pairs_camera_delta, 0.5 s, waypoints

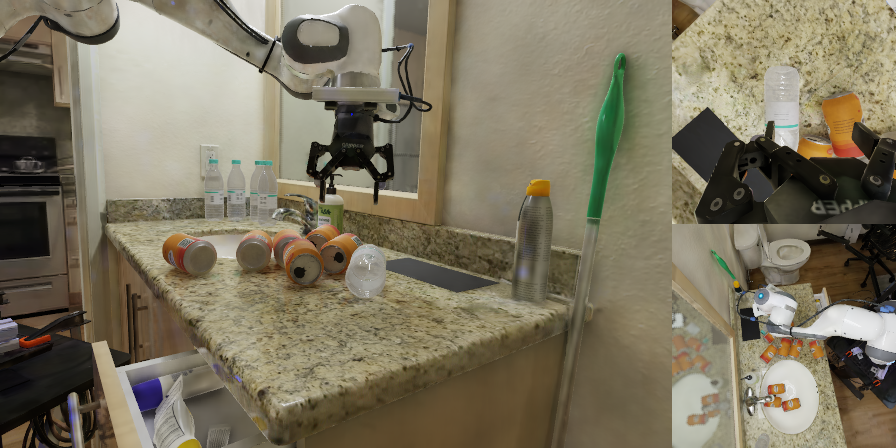R 22 -34 710, -6 99 -11, -99 -5 12, 84. Camera 211, 3 -99 -15

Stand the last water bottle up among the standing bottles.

position x=+35 y=+105 z=+14 rotation rx=+0.0 ry=-0.2 rz=+0.1 grip=+1
